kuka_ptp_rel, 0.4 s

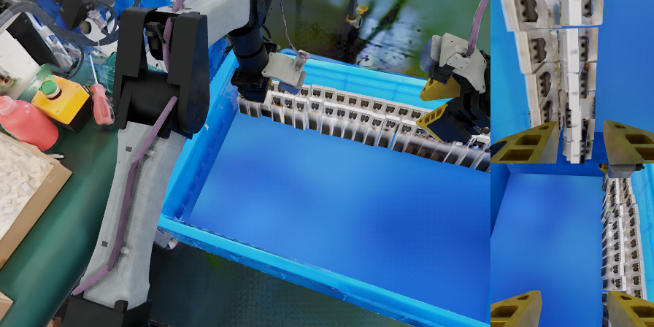R joints 4 127 95 -54 -45 -84, 422 -85 251, 0 71 -71, 100 -1 -1, 46. L joints -1 160 130 -57 6 93, 524 207 100, 6 -10 -99, -100 7 -6, 31. Camera 56 14 745, 40 25 -88, 28 -95 -14

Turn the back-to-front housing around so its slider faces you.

R: GRIP(45.9)
L: PTP_REL {A1 0.11, A2 0.16, A3 -0.73, A4 1.16, A5 0.38, A6 0.06}
